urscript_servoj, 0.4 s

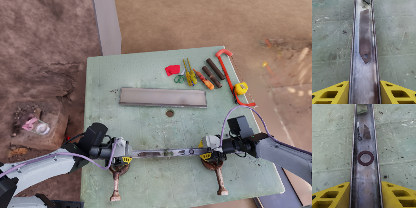R joints 21 101 48 -19 -50 -67, 254 -167 51, -10 79 -61, 99 10 -2, 32. L joints -32 91 32 7 39 37, 222 136 52, 7 -79 -61, -99 -10 2, 32. Camera 70 32 804, 46 1 -89, 6 -100 2
servoj([0.3617, 1.7664, 0.8365, -0.3372, -0.8802, -1.1619]) # right
rq_move(169) # right
servoj([-0.5584, 1.5860, 0.5656, 0.1146, 0.6832, 0.6518]) # left
rq_move(169) # left

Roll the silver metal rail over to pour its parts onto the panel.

servoj([0.3278, 1.7721, 1.1284, -0.6469, -0.8849, -1.1990]) # right
rq_move(255) # right
servoj([-0.4755, 1.5656, 0.8522, -0.2579, 0.7351, 0.7551]) # left
rq_move(255) # left
